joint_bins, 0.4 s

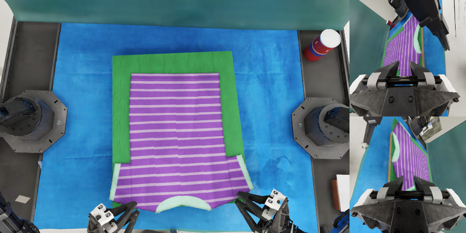R joints 64 13 27 -66 77 73, -221 -155 152, 47 76 -44, 67 1 74, 27. L joints -60 23 9 63 84 -69, -250 118 161, 57 -69 -44, -68 -10 -73, 27. Camera -157 33 816, 23 -2 -97, 2 -100 2

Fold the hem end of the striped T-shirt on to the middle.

120 128 106 164 146 135 127 136 130 105 95 150 111 129
